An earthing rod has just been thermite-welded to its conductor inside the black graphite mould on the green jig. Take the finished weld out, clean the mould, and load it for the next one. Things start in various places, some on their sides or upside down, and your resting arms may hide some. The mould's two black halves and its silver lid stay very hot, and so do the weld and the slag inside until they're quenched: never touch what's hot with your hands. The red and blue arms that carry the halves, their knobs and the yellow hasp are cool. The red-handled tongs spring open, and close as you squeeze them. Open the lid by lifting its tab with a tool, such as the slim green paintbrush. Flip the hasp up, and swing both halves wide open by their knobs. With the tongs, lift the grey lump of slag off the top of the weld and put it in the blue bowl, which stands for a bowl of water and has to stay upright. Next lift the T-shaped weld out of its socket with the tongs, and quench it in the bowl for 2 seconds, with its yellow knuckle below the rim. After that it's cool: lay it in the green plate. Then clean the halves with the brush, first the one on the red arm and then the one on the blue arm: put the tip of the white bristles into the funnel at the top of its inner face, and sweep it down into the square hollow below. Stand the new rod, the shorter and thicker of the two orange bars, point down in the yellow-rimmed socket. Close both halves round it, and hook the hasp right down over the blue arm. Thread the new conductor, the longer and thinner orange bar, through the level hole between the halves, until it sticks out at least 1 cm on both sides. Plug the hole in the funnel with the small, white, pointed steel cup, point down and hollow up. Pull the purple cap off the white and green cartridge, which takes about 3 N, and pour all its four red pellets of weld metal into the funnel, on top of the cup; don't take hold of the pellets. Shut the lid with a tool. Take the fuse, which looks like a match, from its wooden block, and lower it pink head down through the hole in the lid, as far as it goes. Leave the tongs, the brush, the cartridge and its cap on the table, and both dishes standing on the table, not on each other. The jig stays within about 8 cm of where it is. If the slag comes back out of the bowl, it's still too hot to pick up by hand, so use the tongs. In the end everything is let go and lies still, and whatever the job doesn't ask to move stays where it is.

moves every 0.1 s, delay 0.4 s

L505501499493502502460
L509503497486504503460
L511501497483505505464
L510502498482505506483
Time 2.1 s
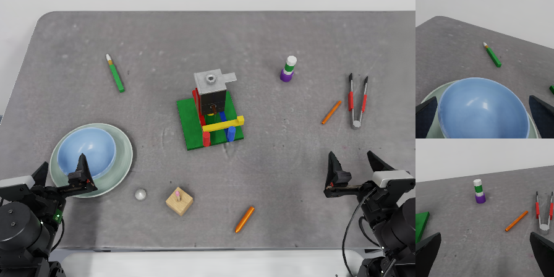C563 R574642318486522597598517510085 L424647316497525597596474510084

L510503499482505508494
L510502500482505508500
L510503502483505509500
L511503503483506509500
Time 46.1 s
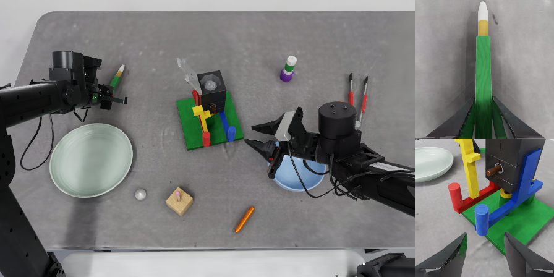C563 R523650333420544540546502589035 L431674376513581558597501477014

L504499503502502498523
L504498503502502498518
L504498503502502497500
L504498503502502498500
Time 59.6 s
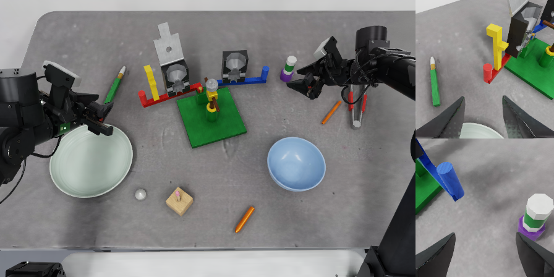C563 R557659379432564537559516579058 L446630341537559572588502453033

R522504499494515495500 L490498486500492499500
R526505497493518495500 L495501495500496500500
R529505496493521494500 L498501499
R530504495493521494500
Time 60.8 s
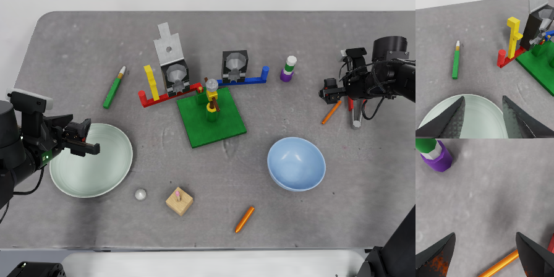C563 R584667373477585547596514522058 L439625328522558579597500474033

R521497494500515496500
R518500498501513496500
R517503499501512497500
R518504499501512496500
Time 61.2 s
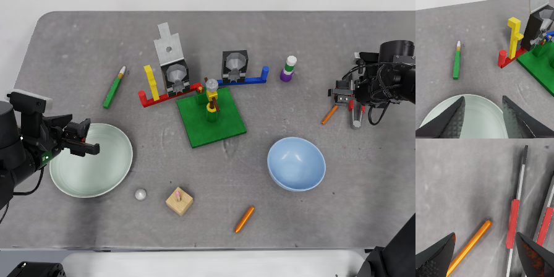C563 R594668368496589546600507495058 L439625328521557579597500474033

R513503500501508498500
R508504502501505499500
R504505505502502499500
R504506505
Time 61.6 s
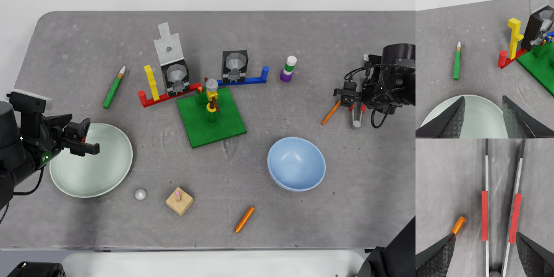C563 R600669367507589545598503480058 L439625328521557579597500474033

R504505505
R504505506
R504505506
R504502505
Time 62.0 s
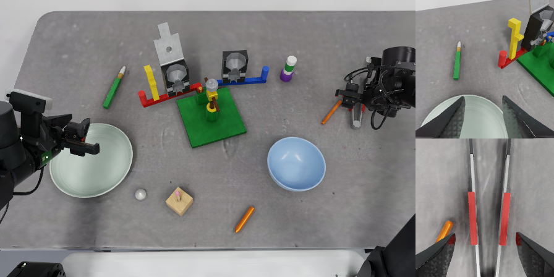C563 R602671367510589545597502475058 L438625328521557579597500474033

R504498504
R504497504
R504497503
R503497503
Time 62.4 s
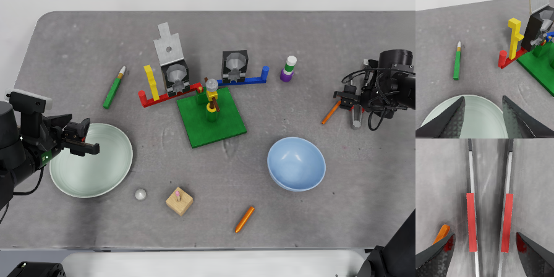C563 R602674368510589544597502475058 L438625328521557579597500474033

R503498503
R504498503
R503497503
R503497502
R504497502
R503497502
R503497503
R503497502
R503497502
R504500504
R505502505
R505502505
R505502505
R505502506502502499500
R504502505
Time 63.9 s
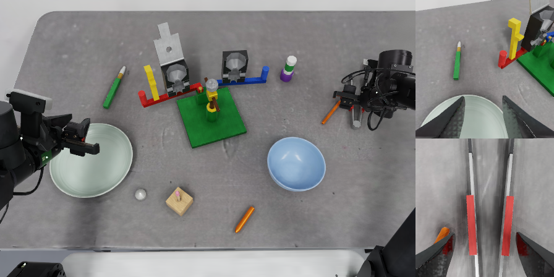C563 R603675368510589545597502475058 L438625328521557579597500474033

R504500504
R504500502
R503500501
R502500501
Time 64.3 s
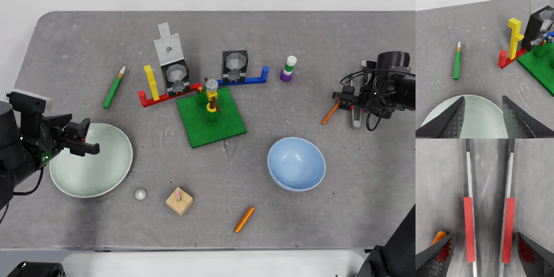C563 R603677369510589545597502475058 L438625328521557579597500474033

R503500501
R503499501
R503499501
R503500501
R503500501
R503499501
R503500501
R503500501
R502500501
R503500501
R503501501
R503501501500501500460
R503501500500501500460
R501501500500501501460
R499501500500500501473
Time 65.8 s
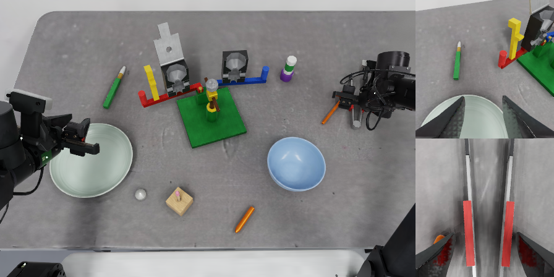C563 R603677370510588545597501475058 L438625328521557579597500474033

R499501500500500501477
R499501500500500501477
R498501500500500501477
R498488500
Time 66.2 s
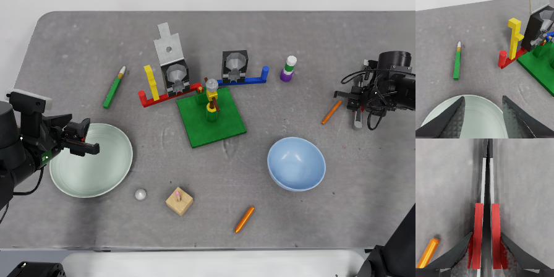C563 R605677370512588545596500474024 L438625328521557579597500474033

R498476500
R490465500501497500490
R481461502501493500490
R471471499500489500490
R466480496500487500490
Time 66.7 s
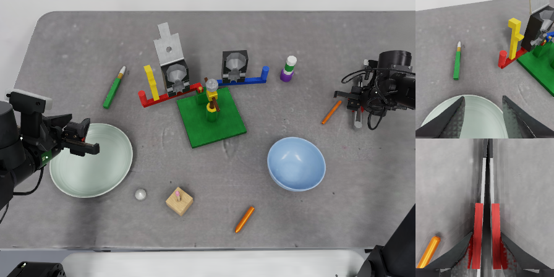C563 R604675370511589544597501474024 L438625328521557579597500474033

R465486496500487500490
R465486495500487499490
R465485494500486499490
R467485493501486500490
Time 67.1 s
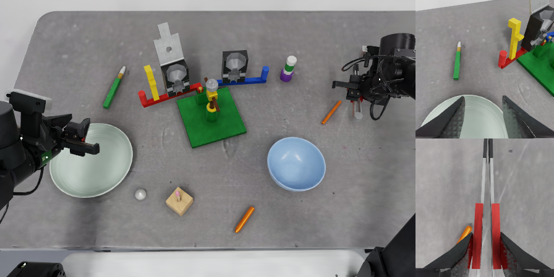C563 R596664369506589545599501484024 L438625328521557579597500474033

R467485491501487500490
R467485489501486500490
R468485490501486500490
R469486488501487500490
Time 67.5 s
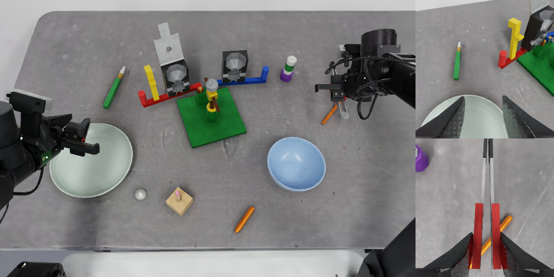C563 R582659367498589545600501502024 L438625328521557579597500474033

R468486486501486499490
R469486486501487500490
R471486485501486500490
R471486483501486500490
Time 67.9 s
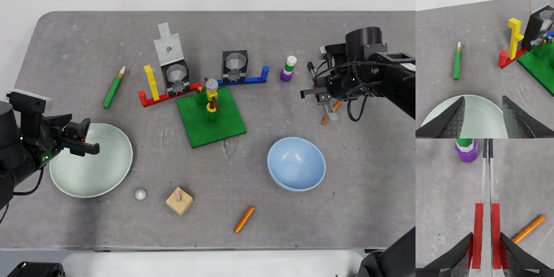C563 R570655363490589544598502519024 L438625328521557579597500474033

R472486483501487500490
R472486481501486501490
R472486479501485500490
R474487481501487500490
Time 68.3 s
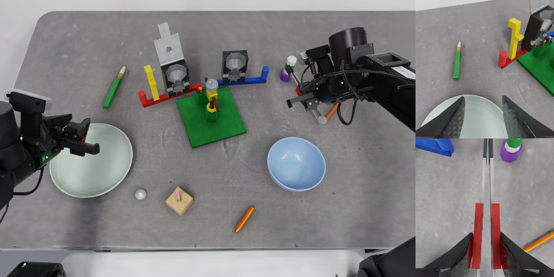C563 R558650357483589541593501536024 L438625328521557579597500474033

R475487479501487501490
R476487477501486501490
R478487478501486501490
R479488480501487501490
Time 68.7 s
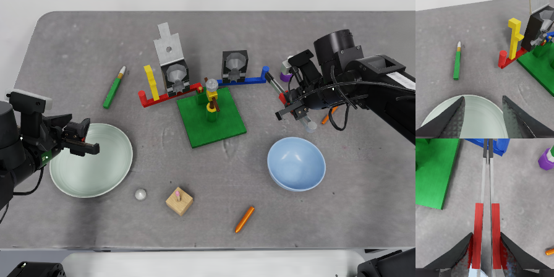C563 R547646349475589538585501553024 L438625328521557579597500474033

R482490481501489501490
R483490483502490501490
R487491486502492501490
R491493491501494501490
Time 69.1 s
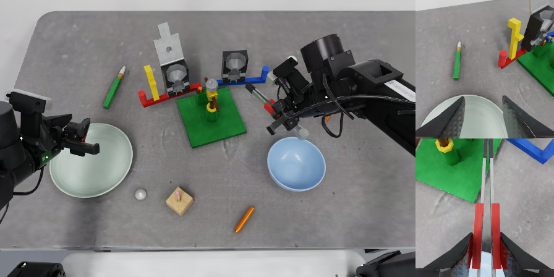C563 R538642341469589533575502567024 L438625328521557579597500474033

R492495499501497501490
R491496504
R491495506
R492495507
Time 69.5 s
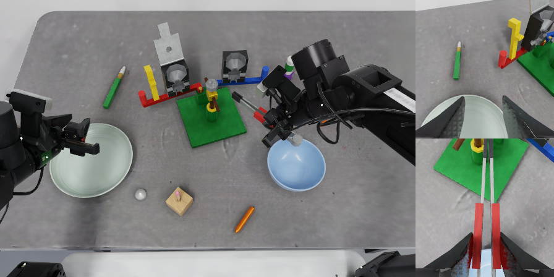C563 R532640335465589529566501575024 L438625328521557579597500474033

R492494507502500501490
R493494507
R494495507
R496496505
